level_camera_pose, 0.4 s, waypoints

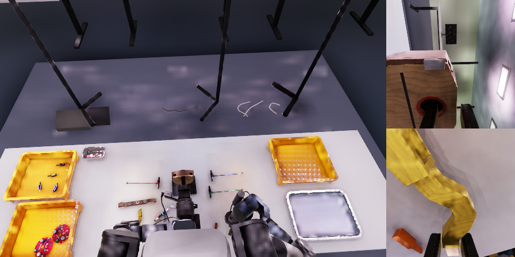R 201 1280 260, -14 98 -16, 82 3 -57, 19. L -61 1136 469, -8 -3 100, 2 -100 -2, 22. Camera 1317, -1 82 57, 100 1 0
R550820315486598484582503443019 L485784367492497600502400498022

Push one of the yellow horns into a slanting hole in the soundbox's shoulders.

R548809321487598513584518449000 L485784367492497600502400498021
